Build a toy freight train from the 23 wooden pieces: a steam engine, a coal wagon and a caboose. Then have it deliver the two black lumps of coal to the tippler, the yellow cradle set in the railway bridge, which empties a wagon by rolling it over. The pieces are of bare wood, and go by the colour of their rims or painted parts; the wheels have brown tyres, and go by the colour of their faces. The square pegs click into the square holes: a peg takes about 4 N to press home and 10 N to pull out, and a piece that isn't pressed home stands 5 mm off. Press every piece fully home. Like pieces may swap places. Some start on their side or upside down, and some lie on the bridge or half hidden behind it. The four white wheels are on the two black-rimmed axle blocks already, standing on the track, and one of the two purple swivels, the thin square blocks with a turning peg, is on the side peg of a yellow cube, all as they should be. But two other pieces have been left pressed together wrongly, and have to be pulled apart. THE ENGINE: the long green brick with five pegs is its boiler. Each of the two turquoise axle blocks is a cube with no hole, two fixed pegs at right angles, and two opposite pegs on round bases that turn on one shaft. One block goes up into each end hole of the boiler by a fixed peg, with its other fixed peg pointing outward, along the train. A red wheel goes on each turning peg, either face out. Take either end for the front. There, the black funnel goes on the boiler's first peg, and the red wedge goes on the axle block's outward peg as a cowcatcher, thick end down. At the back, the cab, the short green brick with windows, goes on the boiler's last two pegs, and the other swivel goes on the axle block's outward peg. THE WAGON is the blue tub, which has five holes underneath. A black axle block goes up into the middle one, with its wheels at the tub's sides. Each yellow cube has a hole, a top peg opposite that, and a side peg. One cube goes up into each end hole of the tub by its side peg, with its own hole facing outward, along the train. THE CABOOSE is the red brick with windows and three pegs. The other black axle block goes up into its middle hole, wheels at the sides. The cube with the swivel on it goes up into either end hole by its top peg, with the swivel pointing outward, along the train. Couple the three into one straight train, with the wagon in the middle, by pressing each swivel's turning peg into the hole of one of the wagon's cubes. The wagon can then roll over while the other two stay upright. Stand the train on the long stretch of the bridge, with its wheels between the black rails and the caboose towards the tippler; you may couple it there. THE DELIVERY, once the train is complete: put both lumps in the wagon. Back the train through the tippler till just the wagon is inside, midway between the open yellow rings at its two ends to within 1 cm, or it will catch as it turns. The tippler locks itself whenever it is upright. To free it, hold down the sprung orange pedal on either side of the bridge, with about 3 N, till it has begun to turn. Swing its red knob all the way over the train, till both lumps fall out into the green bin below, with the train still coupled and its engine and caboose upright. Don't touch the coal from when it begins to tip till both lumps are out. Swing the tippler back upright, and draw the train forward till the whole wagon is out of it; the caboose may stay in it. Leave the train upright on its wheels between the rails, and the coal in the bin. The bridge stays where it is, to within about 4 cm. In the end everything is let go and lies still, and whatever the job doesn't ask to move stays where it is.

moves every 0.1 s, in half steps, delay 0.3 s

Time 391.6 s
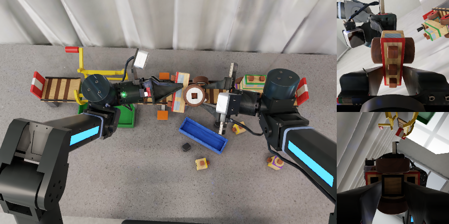C571 R513639311404517524488550414031 L507636314599493514499586551031

R488496489508492501490 L514498486500508500490
R492496494510492502490 L509500490500504500490
R496496495510494502490 L505498493
R497498497508494501490 L502498496500502500490
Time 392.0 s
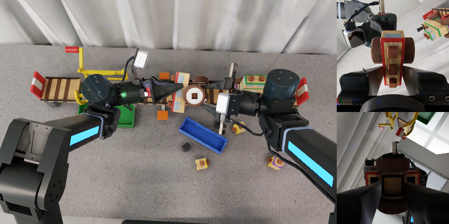C571 R513639311404517524487551415031 L507636314599494514498586552031

R502496499510496500490 L497498500500500500490
R503498500510498500490 L496498501
R506498501493504498490 L494498505497498500490
R508498504477510498490 L491498508
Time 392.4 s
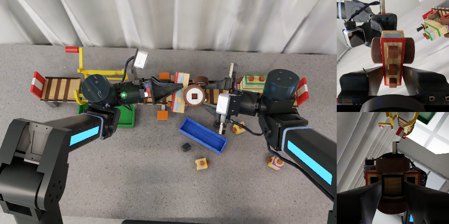C571 R513639311404516523488552415031 L507637314599494514498585552031

R508500504487506497490 L491496508
R507498505503502500490 L491496508
R504498505506500501490 L491494508507496499490
R504496505506502501490 L491494508507496499490
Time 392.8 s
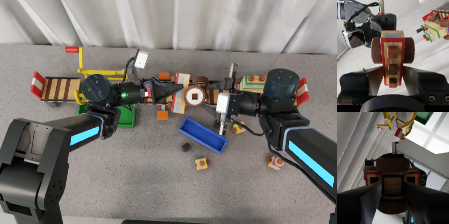C571 R513639311405518524488548413031 L507637314599494513498587549031

R505498506 L491494508504496499490
R505498506 L491494508504496499490
R505498506 L491496508
R505498506 L492496506
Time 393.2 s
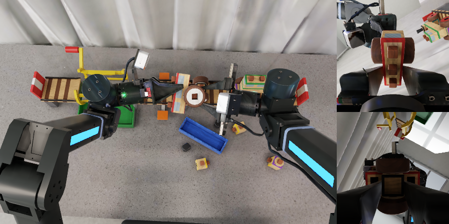C571 R513639311404518523488549413031 L507637314599494513499587550031

R507500505 L494498505
R507500505 L494498505
R505500503 L494498505
R505500503 L495498504
